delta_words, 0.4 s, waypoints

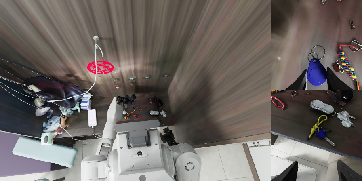R 221 1420 196, -30 66 68, 92 0 40, 59. L -61 1446 478, 50 84 23, 37 3 -93, 29. Camera 1520, -1 93 38, 100 1 0

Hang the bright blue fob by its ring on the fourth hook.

R right 0 open 1 L right 111 up 46 away 47 tipaway 20 cw 2 tipright 11 close 16
